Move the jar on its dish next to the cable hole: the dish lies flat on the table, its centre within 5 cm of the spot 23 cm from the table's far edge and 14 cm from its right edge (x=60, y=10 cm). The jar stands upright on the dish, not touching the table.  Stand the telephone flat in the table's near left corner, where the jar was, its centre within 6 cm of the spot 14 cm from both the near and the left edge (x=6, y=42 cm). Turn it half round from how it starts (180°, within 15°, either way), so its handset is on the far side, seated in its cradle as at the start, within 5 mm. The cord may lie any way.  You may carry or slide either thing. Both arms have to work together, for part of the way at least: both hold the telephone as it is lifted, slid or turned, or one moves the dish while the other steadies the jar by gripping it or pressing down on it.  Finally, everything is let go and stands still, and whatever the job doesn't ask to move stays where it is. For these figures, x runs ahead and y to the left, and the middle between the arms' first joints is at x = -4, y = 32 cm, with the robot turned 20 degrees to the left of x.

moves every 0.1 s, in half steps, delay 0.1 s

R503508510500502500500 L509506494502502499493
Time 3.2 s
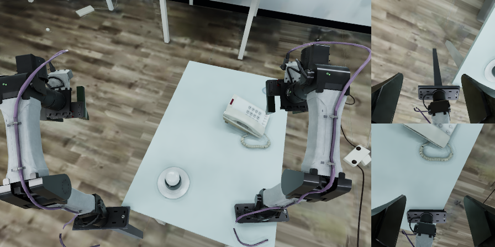C557 R578652355498588547600501502087 L401655351500590544600497505087

R503516518498506501500 L517512487504502499493
R507536542497510503500 L538520472510504499500
R511554559495516505500 L556518461521506501500
R511550557497516503500 L550506469523504500500
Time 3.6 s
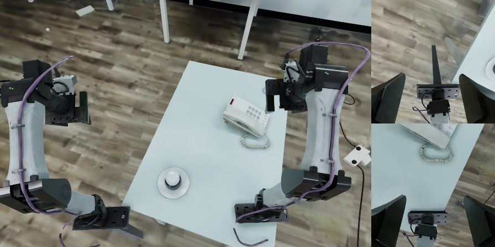C557 R578655357498589546600502500087 L404660348502591542600497503080

R512548561499518502500 L549504473527502499500
R515546566501520502500 L548512479527500499500
R515554575501522502500 L560528470524502498500
R516564578497522503500 L562522467526502497500
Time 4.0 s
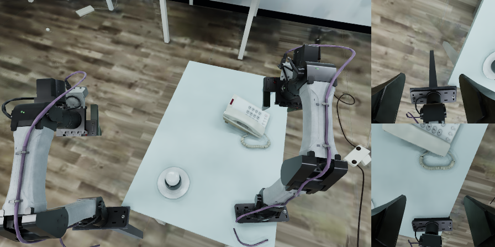C557 R579662366499590544600505492087 L414665341504587549600497497080

R517566580497524503500 L560518470530500496500
R517564580499524502500 L559520472530498496500
R516562578499524502500 L559522472528496495500
R516560578499524502500 L557522473528494495500
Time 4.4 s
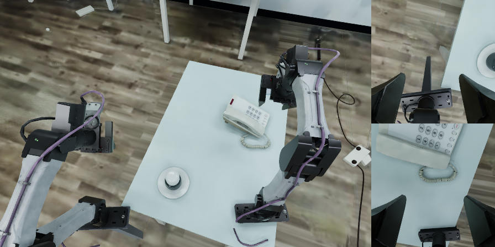C557 R581673377501591540598507482087 L425671332509582557599497489080

R516556577501524502500 L554520476528492495500
R517550580502524499500 L554520476527490493500
R518544584504524499500 L552520476529488492500
R516534577504522499500 L541516483527484491500
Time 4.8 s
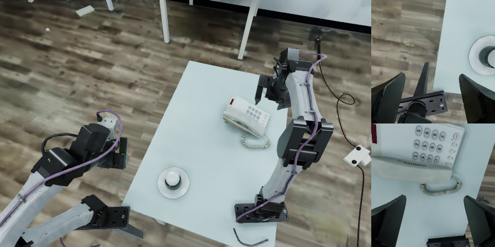C557 R583685387502593536596508472087 L437678324514577563598498481080

R515540575502522501500 L541516483526484489500
R515544573501522502500 L543516483528482489500
R515544573500522500500 L544516480528484489500
R515550573500522500500 L546518480528484487500
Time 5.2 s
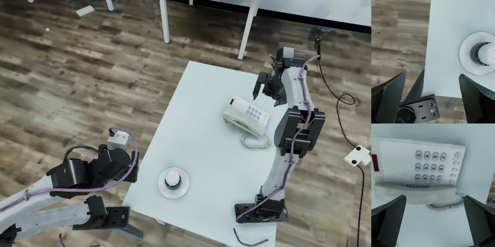C557 R585692398504594535592510463087 L446683318518570569597499476080

R514552571498522501500 L544522480526482489500
R515552573498524501500 L547528475527486491500
R514548562498522501500 L547530475527488491500
R512546546496520501500 L543532476529490491500
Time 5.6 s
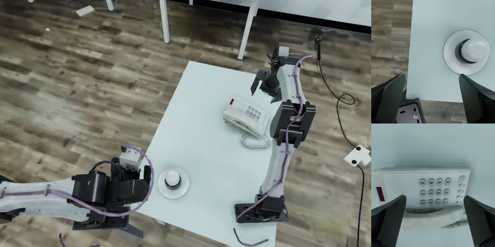C557 R587701410506593535588511455087 L457689311520563575597499474080

R509542533492518502500 L542532479528490489500
R507532521492514502500 L544538478528494487500
R506528509492512500500 L545540482527496485500
R505524495490510501500 L545544482525498485500
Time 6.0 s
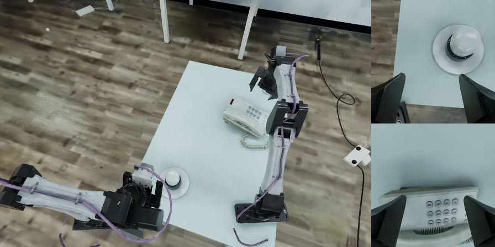C557 R589706419507593537585514449087 L464698304520556580596503474080

R504516493491508498500 L542544485523498486500
R504514491491506498500 L536538489521500486500
R503514489491504498500 L529532492519500487500
R503514489491504498500 L524524496517502487500
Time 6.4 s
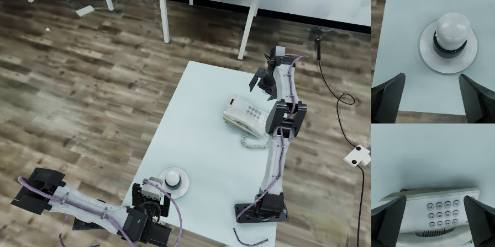C557 R589707419507593536584514447087 L470708300522549584596503473080

R503514489491504498500 L518514499516502490500
R503514489491504498500 L515510500515502494500
R503514489491504498500 L511506501515502496500
R503514489491504498500 L508506500514502498500
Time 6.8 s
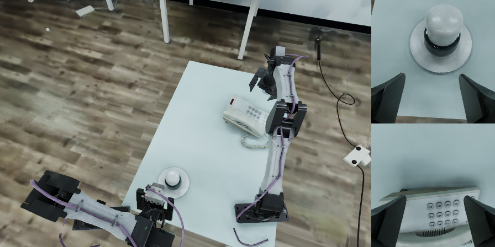C557 R589707419507593536584514447087 L474712299524545586596500473080

R503514489491504498500 L506504500514502496500
R501512489493502498500 L507502502514502498500
R502508491 L507502502514502498500
R500504494 L503500503512502499500
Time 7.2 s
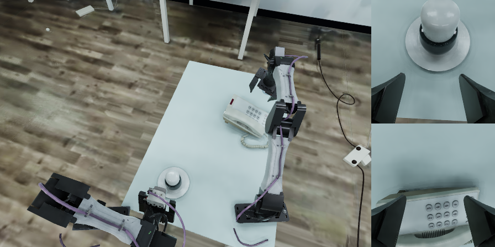C557 R589708418509594534583512446087 L475715298525544587596500473080

R498502494 L503496503512504499500
R498502494 L502490506512504499500
R498502494 L500490506513502501500
R498502494 L496490507511502503500
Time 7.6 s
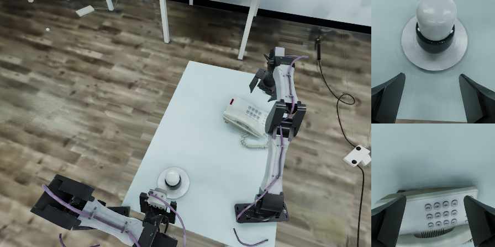C557 R589708418509594534583512446087 L476716297526543587596498472080

R498502494 L494490508511502503500
R498502494 L494488508511502503500
R497502495 L494488508511502503500
R497500497 L494488508511502503500
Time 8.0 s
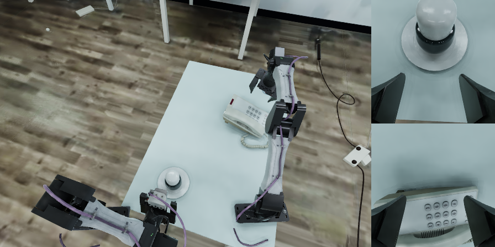C557 R589708418509594533583511446087 L476716297526542587596498473080

L494488508511502503500
L494488508511502503500
L494490508510502506500
L491492506508502506500
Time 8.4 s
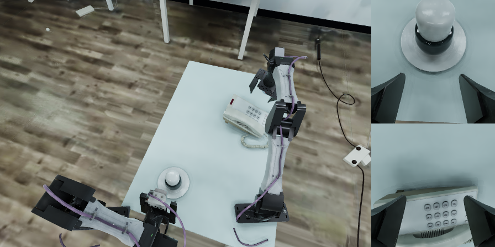C557 R589708418509594533583511446087 L477716298527541587596497472080

L491494506506502507500
L491496504506502507500
L491498504504502507500
R498496499 L491498504504500507500
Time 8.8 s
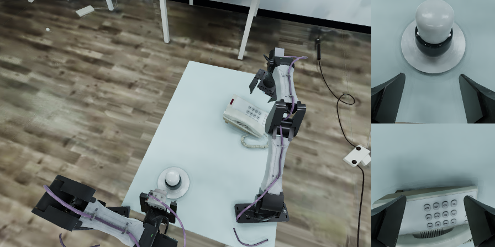C557 R589709417509594532583511445087 L477715298527539588596497472080

R498494501 L491498504504500507500
R501494502 L491498504504500507500
R501490504 L491498504503500505500
R501490504 L493498504502500506500
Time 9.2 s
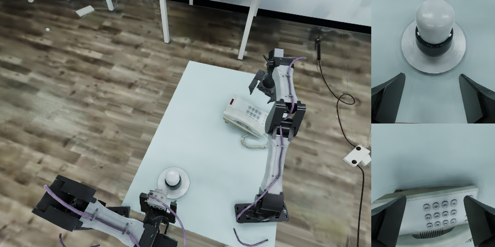C557 R589710417509595531583510445087 L477715298527539588596498472080

R501490504 L493498504502500506500
R501490504 L492498502502500506500
R501492504 L492506502502502506500
R501494504 L492514502502502506500
R501500504 L492534502502502506500
R501506504 L498552501502504506500
R502510506 L504564501
R502508514506500498500 L511566501
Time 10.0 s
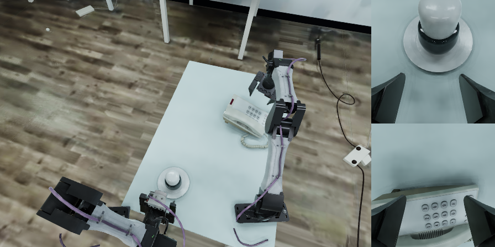C557 R589712416508595529583509445087 L475721299526539589596502471080

R503502520510500499500 L517552508499506498500
R504504522510500499500 L519538516499506498500
R503512518508500500500 L519526524497504503500
R503512518508500498500 L515522533492500508500
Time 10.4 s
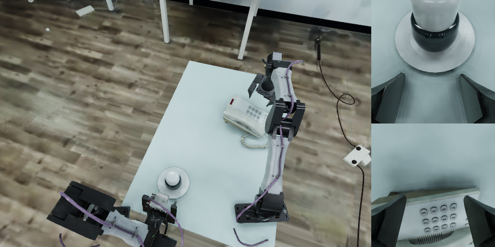C557 R589715416508596528583509445087 L477726300530534589595500469080

R503514518508500498500 L509518543491496513500
R503514520508498498500 L508516546488496511500
R503516520508498500500 L505514550487494512500
R503518520508498500500 L505514552488494511500
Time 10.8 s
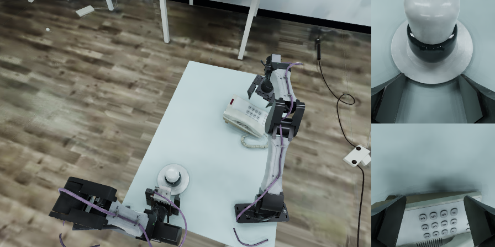C557 R589717416508595529583509445087 L479726308525533591596500473080

R502524516506498498500 L508512556488494509500
R502524516506498498500 L509512558490494509500
R503524518508498498500 L509512560491496506500
R503526518506498498500 L511512559493496506500
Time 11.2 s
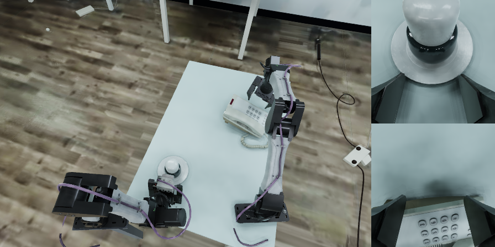C557 R589720417509595529583509445087 L479726318517535592598501481080

R501524512 L514514561497496503500
R499520511504498499500 L518514561499494502500
R495522495499500502500 L518514563499494502500
R490514484497502505500 L520512563499494504500
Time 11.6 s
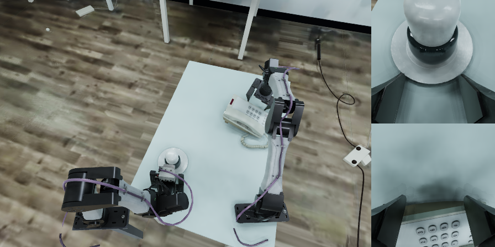C557 R589724416508596528583509445087 L480726328511533594599500489080

R487510466496510507500 L521512565499496504500
R485500450494516510500 L521512565499498504500
R477492427493526514500 L519514565499500504500
R475494418494534518500 L518514568499502504500
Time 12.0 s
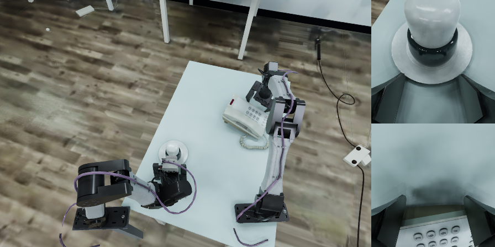C557 R589726413510595528581509442087 L481726338503529596600500497080

R470498417496536517500 L518514568499504504500
R465498422497536519500 L518514570497508503500
R457498430499528519500 L518514570495510503500
R446500434498522517500 L520514569495514503500
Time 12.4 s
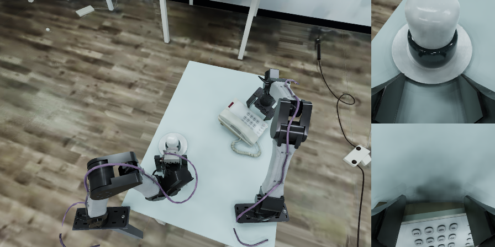C557 R587725401511596527570511430087 L481726348498526597600500502080

R433502435496514517500 L522514571493516504500
R422502438496506517500 L524514570493516504500
R413504436494500518500 L524516568493520504500
R406504433494496518500 L521516565493524504500
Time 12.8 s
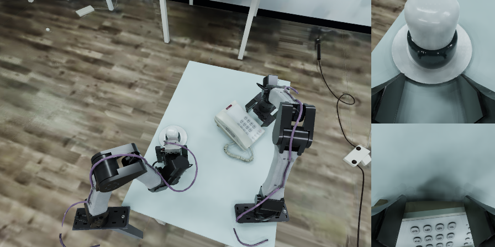C557 R582725394512595528563514424087 L481726358497526597600500503080

R406506431490494519500 L517516558493532504500
R407506429488492518500 L514518554493540504500
R409506428486492518500 L513518548495550503500
R411506426484492519500 L511518541495556505500
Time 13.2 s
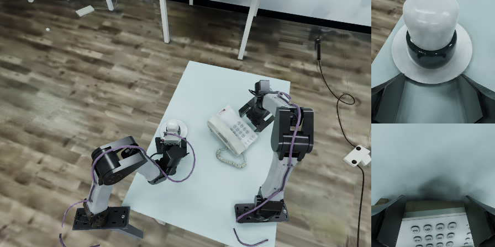C557 R573725387511595528563515424087 L481726368504527596600500496080

R412506422480492520500 L510518532497562505500
R411506418478492520500 L514520529497564505500
R411504413478492518500 L517520527497566505500
R410506408476492519500 L519520524497566505500
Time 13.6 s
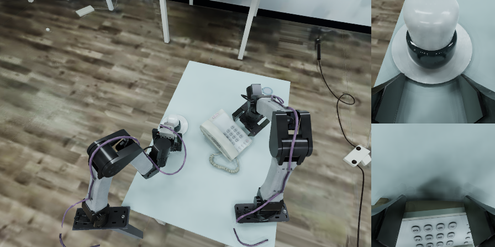C557 R564725381509596527564515424087 L479726375522527594597500477080

R411506403474492519500 L522522519497566505500
R412508401472492518500 L523522517497566505500
R416506400472492518500 L527522518497568505500
R418506397471494516500 L530522519495568505500
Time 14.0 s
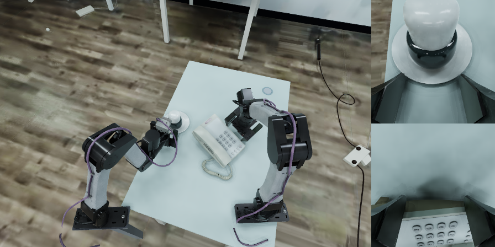C557 R555725374507597524565514425087 L478726381543527586590500456080

R420504397471494516500 L531524517495570505500
R420504397471496516500 L533524514495572505500
R423502396473496515500 L536524511495574505500
R425502395472498513500 L535524509495574505500
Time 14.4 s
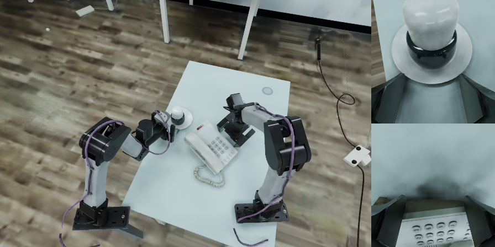C557 R545725366505598520566512426087 L480726389562527574576500435080

R429502394472504513500 L537526507495576505500
R436500395472510513500 L538526503495576505500
R441500391472520513500 L537526499495576505500
R445500390472528511500 L536526495495574503500
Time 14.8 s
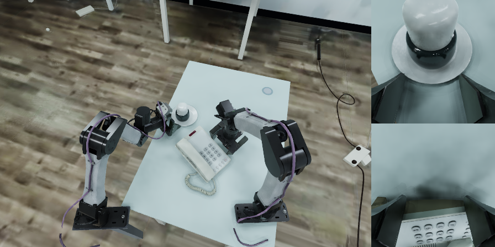C557 R536726357503599516564510424087 L484726396580527554556500417080

R445498392474534511500 L532528490495570503500
R446500394474540511500 L529528486494568502500
R447500398476542512500 L524528479494558502500
R446500402476544512500 L516526475494550500500
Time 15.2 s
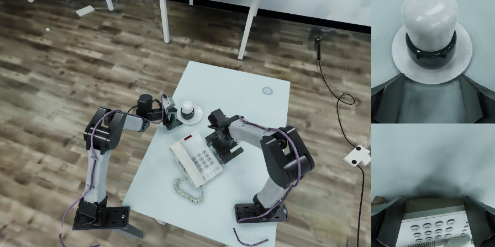C557 R530726346504599512552508415087 L490726401591529531532501405080

R456494418479538514500 L501526471496538499500
R468488434481534513500 L489524474495530497500
R486468454486522510500 L473520476495524495500
R500450469489510507500 L462516481494520491500
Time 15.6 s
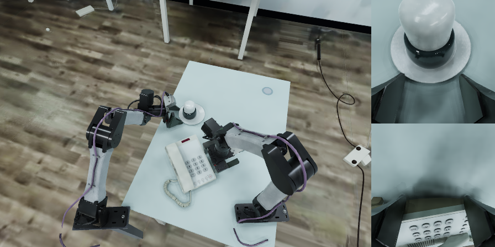C557 R525726338504600509538506408087 L491726401594529519520501402080

R505426480494494502500 L459516486496516491500
R507408488499482498500 L464514489498514492500
R507414494501480496500 L474514488498512492500
R505418503503468489500 L482514488498512494500
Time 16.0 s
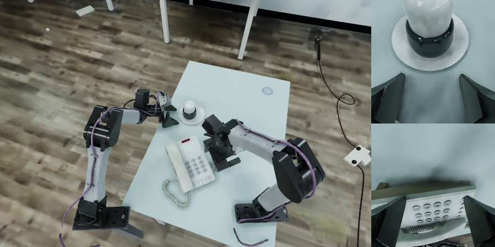C557 R524716337502600510538508408087 L486726401595528516517499401080

R501424512505460480500 L486514487498510494500
R501442510506466482500 L487514489498510494500
R497462528505464478500 L489514488498510494500
R498482540504462474500 L489514488498510494500
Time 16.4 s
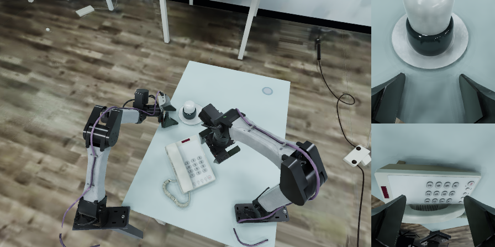C557 R522703341503598518551514415087 L485726401595528515516499401080

R493484545504466476500 L489514488498510494500
R488486557509464479500 L489514488498510494500
R485488562509464477500 L489514488498510494500
R483492569509464477500 L491512490497508497500
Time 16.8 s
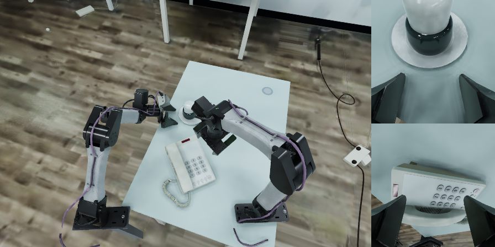C557 R519701349508597523564513425087 L485726401595527514515499401080

R478494576509462479500 L494512491497506497500
R478494576511460479500 L497512495
R478494576511462479500 L498512494
R477496580513462478500 L499512496
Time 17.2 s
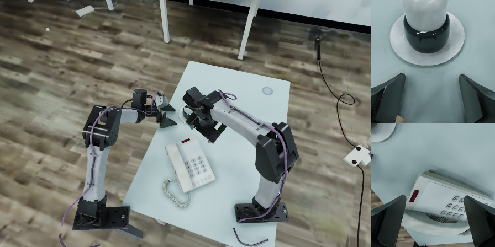C557 R513699361511595530577512437087 L484726400596525512512499401080

R476500585513462478500 L499512496
R478502582511462479500 L499512496
R475508585513462480500 L499512496
R475510585513464480500 L501512496
